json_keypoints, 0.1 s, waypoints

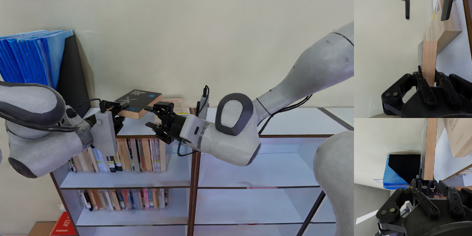R 419 81 401, 57 82 0, -1 0 -100, 58. L 484 172 389, 87 -49 -3, -3 0 -100, 28. Camera -135 0 715, 87 -2 -50, -2 -100 1
{"right": {"points": [350.4, -17.3, 401.6, 418.9, 81.3, 440.0, 418.3, 81.4, 362.3]}, "left": {"points": [379.9, 231.3, 392.6, 483.6, 172.5, 365.0, 485.1, 172.3, 413.4]}}

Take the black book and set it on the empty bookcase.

{"right": {"points": [355.1, -17.8, 398.7, 423.4, 80.9, 437.4, 423.6, 80.7, 359.8]}, "left": {"points": [381.9, 227.8, 403.4, 486.0, 168.2, 393.2, 486.1, 168.2, 413.2]}}
